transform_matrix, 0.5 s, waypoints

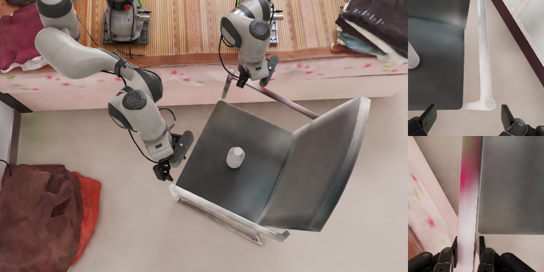R -396 -219 142, -6 5 -100, -91 42 7, 29. L -764 26 242, -39 -27 -88, -86 44 25, 89. Camera -980 -72 1459, 26 1 -96, 0 -100 -1
right matrix: -0.419 -0.906 -0.059 -0.396 -0.908 0.417 0.047 -0.219 -0.018 0.073 -0.997 0.142; gripper: 0.029
left matrix: -0.319 -0.864 -0.391 -0.764 -0.856 0.440 -0.273 0.026 0.408 0.247 -0.879 0.242; gripper: 0.089

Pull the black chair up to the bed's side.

right matrix: -0.402 -0.913 -0.071 -0.395 -0.915 0.399 0.062 -0.211 -0.028 0.090 -0.996 0.142; gripper: 0.000
left matrix: -0.318 -0.872 -0.372 -0.817 -0.856 0.433 -0.284 0.021 0.408 0.228 -0.884 0.181
